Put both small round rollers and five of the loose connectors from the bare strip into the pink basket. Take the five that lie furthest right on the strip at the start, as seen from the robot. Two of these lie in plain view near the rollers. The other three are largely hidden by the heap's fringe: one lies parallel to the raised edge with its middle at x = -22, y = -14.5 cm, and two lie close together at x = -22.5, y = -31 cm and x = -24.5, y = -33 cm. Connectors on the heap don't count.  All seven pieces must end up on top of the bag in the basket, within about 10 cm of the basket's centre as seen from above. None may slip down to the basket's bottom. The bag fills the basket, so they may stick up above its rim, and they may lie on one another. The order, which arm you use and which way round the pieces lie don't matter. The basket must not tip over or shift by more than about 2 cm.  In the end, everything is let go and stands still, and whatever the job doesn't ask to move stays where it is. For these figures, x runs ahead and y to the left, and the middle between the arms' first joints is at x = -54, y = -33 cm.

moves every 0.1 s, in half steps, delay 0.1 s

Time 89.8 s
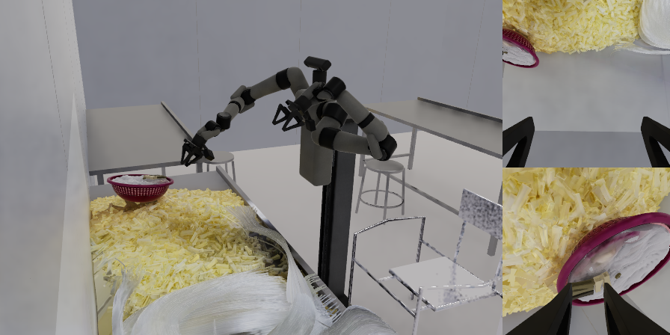C520 R433661690447581475453448429027e494603782 L524605642427564475534501406089e620622635

R622554481524462492500
R619544477524460494500
R618534468523458496500
R617540470523460496500
R626542465522458493500
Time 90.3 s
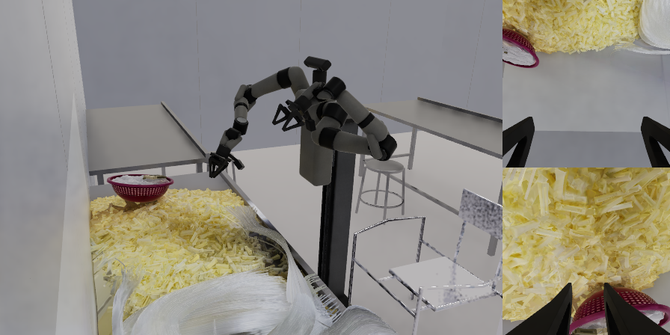C520 R461674686460589478475467409027e495602782 L524605642427564475534501406089e620622635

R626540465522458493500e495522468
R623538466522458493500e495526462
R631546467521458490500
R634552472523458489500
R626552469522460491500
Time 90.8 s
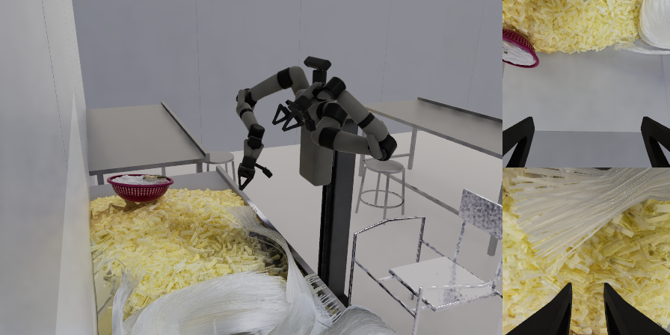C520 R492684679473595485508487401027e494606772 L524605642427564475534501406089e620622635

R618556468522460493500
R591582478517470494500
R564600483510478495500e517574453
R529608491505490498500e520578473
R513608494
